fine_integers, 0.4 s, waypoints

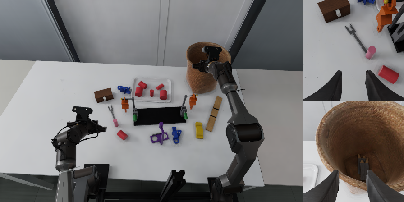R 540 -224 287, 77 2 -64, 3 -100 0, 36. L 218 300 200, 67 -5 -74, -8 -100 -1, 32. Camera -141 24 937, 56 2 -83, 6 -100 2
53985,-22428,28665,-28325,-451,-13374,3622,21788,30037,20012,29095,-1281,11170,3172

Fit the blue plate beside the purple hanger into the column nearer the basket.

40895,-16430,20393,-30520,-1535,-7001,3568,21787,30032,20039,29090,-1281,11191,3238
